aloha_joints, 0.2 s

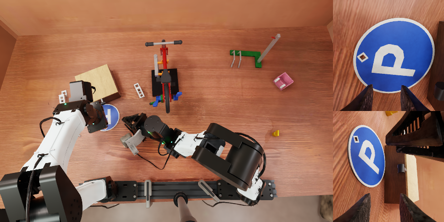R joints 58 119 48 51 -8 -75, 255 194 76, 39 86 -33, 40 17 90, 30. L joints 9 84 48 -42 -2 -100, 270 298 71, 20 7 -98, 92 32 21, 30. Camera 60 23 786, 32 2 -95, -1 -100 -2
[0.152, 1.474, 0.832, -0.729, -0.031, -1.742, 0.32, 1.017, 2.075, 0.839, 0.888, -0.138, -1.316, 0.33]

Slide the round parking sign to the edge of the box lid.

[0.148, 1.475, 0.820, -0.722, -0.032, -1.746, 0.33, 1.017, 2.075, 0.839, 0.888, -0.138, -1.316, 0.32]
